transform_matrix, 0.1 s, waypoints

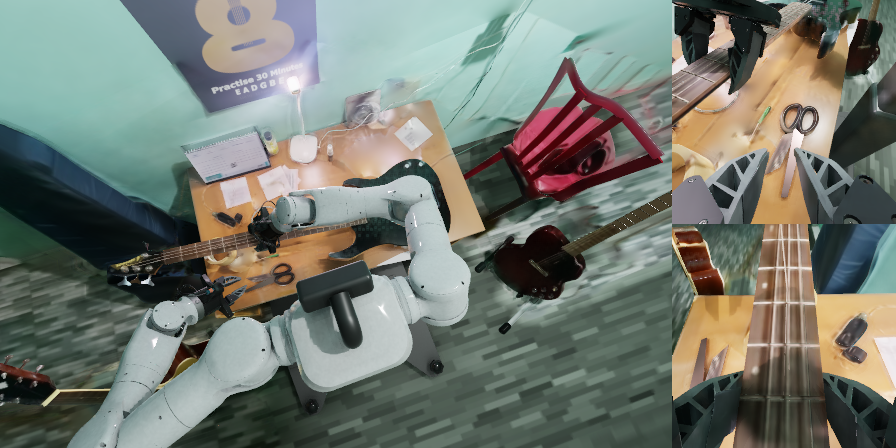R 323 190 110, 4 65 -76, 100 -7 -1, 53. L 195 272 131, 25 -67 -70, -94 -35 0, 23. Camera 17 8 1245, 23 -7 -97, -31 -95 -1
right matrix: 0.061 0.997 0.039 0.323 0.757 -0.071 0.649 0.190 0.650 -0.010 -0.760 0.110; gripper: 0.053
left matrix: 0.242 -0.938 0.246 0.195 -0.661 -0.345 -0.666 0.272 0.710 -0.002 -0.704 0.131; gripper: 0.023

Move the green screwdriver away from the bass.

right matrix: 0.052 0.998 0.038 0.324 0.747 -0.064 0.662 0.199 0.663 -0.006 -0.749 0.103; gripper: 0.012
left matrix: 0.246 -0.937 0.247 0.195 -0.663 -0.349 -0.662 0.271 0.707 -0.001 -0.708 0.131
